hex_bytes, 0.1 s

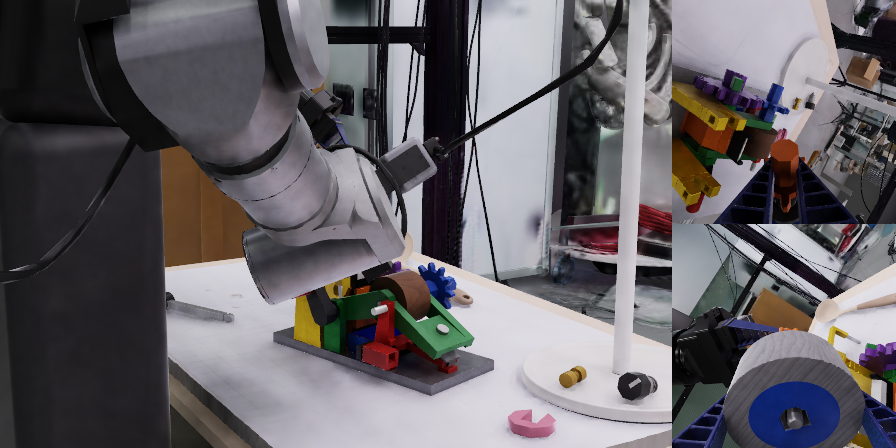R 10 194 1052, 11 1 99, 55 83 -7, 90. L 21 194 1150, 70 63 -34, 65 -76 -8, 18. Camera 385, 0 21 98, 100 0 0

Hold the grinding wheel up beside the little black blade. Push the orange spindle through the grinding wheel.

8008067FD80080080086D7E180080B800800800FFF
